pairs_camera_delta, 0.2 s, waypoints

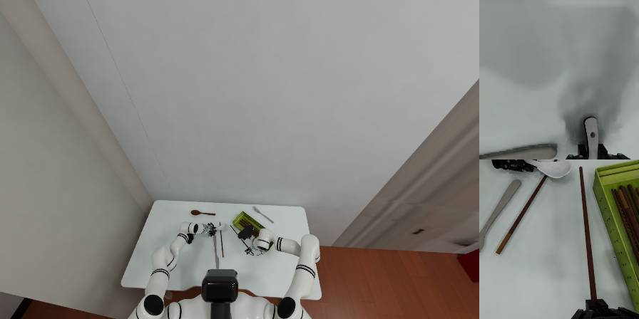R 61 547 1180, -15 53 84, 79 -45 42, 6. L -172 483 1331, 29 35 89, -28 -86 43, 15. Camera 1306, 0 -70 -72

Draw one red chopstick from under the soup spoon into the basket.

R: position x=+51 y=-34 z=+26 rotation rx=+0.0 ry=-2.1 rz=-1.5 grip=-6 | L: rotation rx=+0.5 ry=+0.2 rz=-0.1 grip=-7
